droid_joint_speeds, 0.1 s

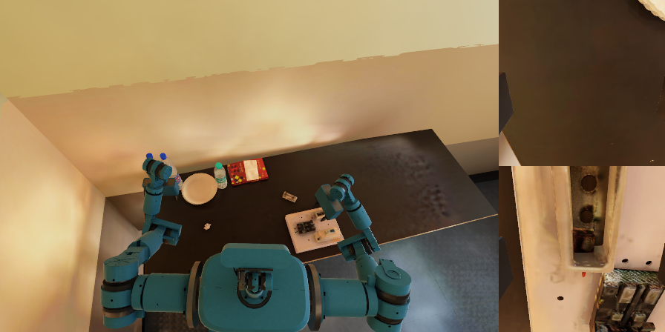R joints 139 -80 57 94 51 -124 -61, 431 -326 86, -6 16 -99, -93 -36 0, 71. L joints -124 -89 105 -111 -15 142 -25, 464 423 145, 0 0 -100, 2 -100 0, 72. Camera -113 15 1344, 54 1 -84, 3 -100 0

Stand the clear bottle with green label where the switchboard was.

[0.40, -0.22, -0.01, -0.27, 0.12, -0.17, 0.15, 0.01, 0.00, 0.00, 0.00, 0.00, 0.00, 0.00, 0.00, 0.00]
